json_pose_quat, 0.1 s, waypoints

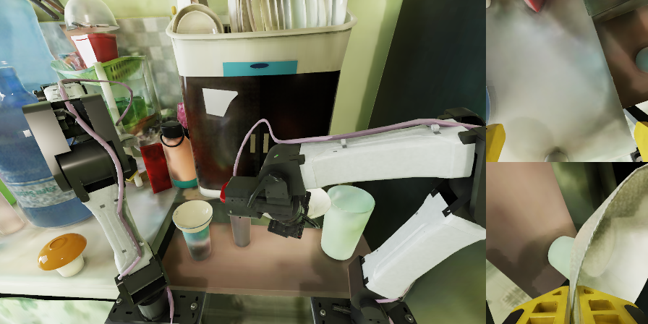R 144 -86 244, 61 -23 -76, 70 -30 65, 5. L 254 405 290, 24 -9 -97, -35 -94 0, 94. Camera -247 -6 633, 85 8 -52, 7 -100 -4
{"right": {"position": [0.144, -0.086, 0.244], "rotation": [0.282, 0.781, 0.520, 0.201], "gripper": 0.005}, "left": {"position": [0.254, 0.405, 0.290], "rotation": [0.025, 0.976, -0.177, 0.128], "gripper": 0.094}}

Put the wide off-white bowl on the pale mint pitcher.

{"right": {"position": [0.159, -0.155, 0.294], "rotation": [0.302, 0.780, 0.518, 0.178], "gripper": 0.000}, "left": {"position": [0.255, 0.405, 0.290], "rotation": [0.023, 0.975, -0.182, 0.124]}}
